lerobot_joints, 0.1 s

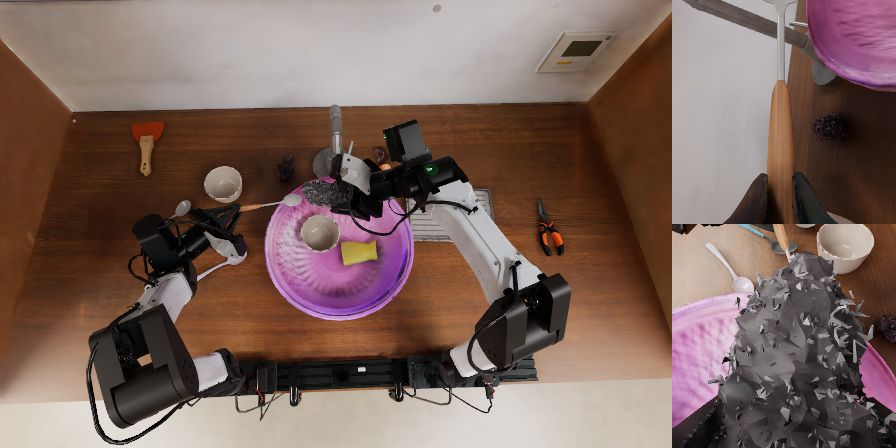R joints 21 98 85 -47 -43 -51, 347 2 238, 11 77 -62, 99 -13 1, 59. L joints 21 85 30 28 62 94, 356 231 161, 72 -66 -22, -41 -14 -90, 12. Camera 28 25 915, 36 -2 -93, -3 -100 1
{"right_j1.pos": 20.8, "right_j2.pos": 98.1, "right_j3.pos": 85.1, "right_j4.pos": -46.6, "right_j5.pos": -43.3, "right_j6.pos": -50.5, "right_grip.pos": 62, "left_j1.pos": 21.3, "left_j2.pos": 84.6, "left_j3.pos": 29.9, "left_j4.pos": 28.5, "left_j5.pos": 61.6, "left_j6.pos": 93.9, "left_grip.pos": 12}

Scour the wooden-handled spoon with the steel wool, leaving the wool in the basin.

{"right_j1.pos": 20.8, "right_j2.pos": 98.1, "right_j3.pos": 85.1, "right_j4.pos": -46.6, "right_j5.pos": -43.3, "right_j6.pos": -50.5, "right_grip.pos": 51, "left_j1.pos": 25.9, "left_j2.pos": 87.6, "left_j3.pos": 38.9, "left_j4.pos": 15.7, "left_j5.pos": 62.6, "left_j6.pos": 97.3, "left_grip.pos": 0}
